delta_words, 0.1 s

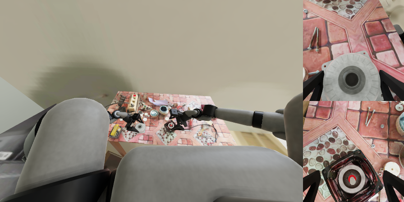R 141 560 326, -64 77 -1, -2 0 100, 84. L -86 610 327, 73 64 -26, -33 -1 -95, 74. Base. Camera 633, 0 72 70, 100 0 0

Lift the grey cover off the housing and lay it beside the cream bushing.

R right 0 open 1 L right 1 away 2 tipaway 0 close 41 B500500500
